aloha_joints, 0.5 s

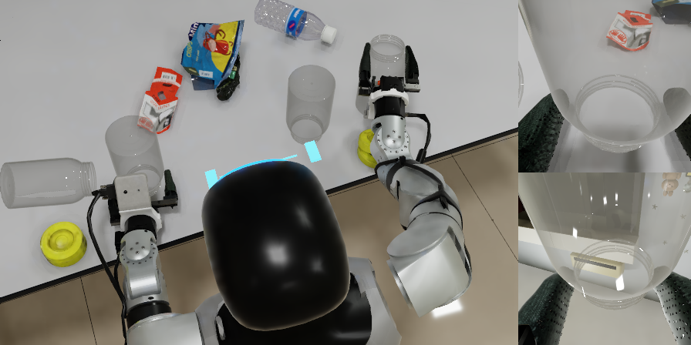R joints -42 -31 68 67 -90 50 13, 447 -311 141, 93 -33 15, 33 94 5, 60. L joints -8 12 1 3 -4 18 -6, 381 140 27, 95 -13 -29, -14 -99 0, 72. Camera -213 107 967, 50 -15 -85, -28 -96 0
[-0.137, 0.207, 0.010, 0.045, -0.067, 0.315, -0.106, 0.97, -0.740, -0.538, 1.183, 1.171, -1.571, 0.879, 0.234, 0.80]

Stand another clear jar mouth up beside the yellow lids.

[-0.236, 0.333, -0.246, -0.039, 0.228, 0.421, -0.047, 0.90, -0.736, -0.565, 1.195, 1.125, -1.585, 0.879, 0.263, 1.00]
